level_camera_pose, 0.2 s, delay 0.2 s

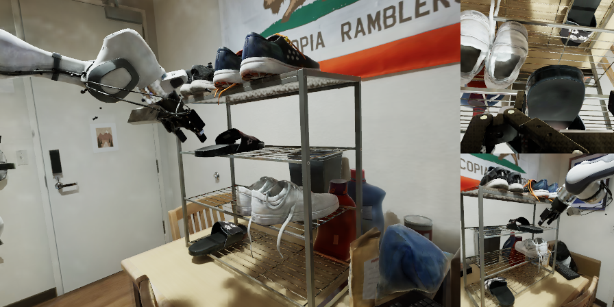R -113 47 795, 40 80 45, -74 -1 67, 88. Camera 524, -1 12 99, 100 7 0
R472512449540580545426499567088

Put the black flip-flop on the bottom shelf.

R480524456539582543426500567088
